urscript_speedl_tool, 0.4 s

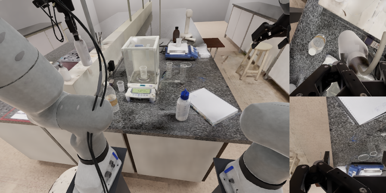R 460 225 523, 6 87 48, -98 -3 18, 88. L -369 185 727, 0 100 0, -34 0 94, 42. Camera 629, -5 65 76, 100 7 0

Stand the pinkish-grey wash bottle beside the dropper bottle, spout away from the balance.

speedl(in_tool([0.000, 0.000, 0.000, 0.00, 0.00, 0.00]), a=5) # right
rq_move(0) # right
speedl(in_tool([0.206, 0.077, 0.055, -0.01, 0.01, 0.18]), a=5) # left
rq_move(250) # left
